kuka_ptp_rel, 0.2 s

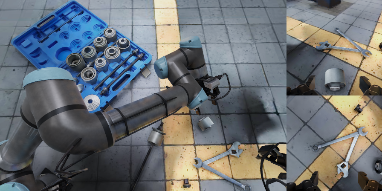R joints 68 -84 97 -102 -90 -6, 536 -377 238, 0 1 -100, 27 96 1, 79. L joints 60 -42 61 -110 -135 -92, 661 -136 137, -34 -62 -71, -88 47 1, 85. Camera 322 -9 849, 33 20 -93, 51 -86 0

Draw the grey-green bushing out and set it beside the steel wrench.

R: GRIP(79.1)
L: PTP_REL {A1 0.01, A2 -0.06, A3 0.03, A4 0.04, A5 0.00, A6 0.01}
L: GRIP(85.3)
